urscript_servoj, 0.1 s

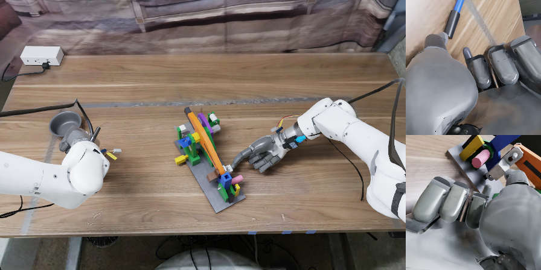R joints 6 -30 -90 -39 53 -22 67, 495 -80 62, -60 80 -2, -15 -8 99, 32, tips -44 -140 236, -41 -183 236, -14 -141 137, 7 -140 130, 21 -146 122. L joints -41 50 148 -115 23 66 -25, 512 396 54, -17 69 -70, 97 22 -2, 34, tips -61 148 220, -61 192 220, -25 149 131, -6 151 126, 10 156 118. Camera 37 28 877, 57 -1 -82, -3 -100 0
servoj([0.1018, -0.5259, -1.5722, -0.6887, 0.9255, -0.3805, 1.1692]) # right
rq_move(169) # right
set_thumb([-0.044, -0.140, 0.236]) # right
set_index([-0.041, -0.183, 0.236]) # right
set_middle([-0.014, -0.141, 0.137]) # right
set_ring([0.007, -0.140, 0.130]) # right
set_little([0.021, -0.146, 0.122]) # right
servoj([-0.7092, 0.8649, 2.5842, -2.0144, 0.3977, 1.1567, -0.4442]) # left
rq_move(163) # left
set_thumb([-0.061, 0.148, 0.220]) # left
set_index([-0.061, 0.192, 0.220]) # left
set_middle([-0.025, 0.149, 0.131]) # left
set_ring([-0.006, 0.151, 0.126]) # left
set_little([0.010, 0.156, 0.118]) # left

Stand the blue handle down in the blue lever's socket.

servoj([0.1052, -0.4915, -1.5754, -0.6079, 0.9111, -0.3548, 1.2050]) # right
rq_move(163) # right
set_thumb([-0.043, -0.140, 0.236]) # right
servoj([-0.6927, 0.8669, 2.6017, -2.0004, 0.4117, 1.1605, -0.4221]) # left
rq_move(158) # left
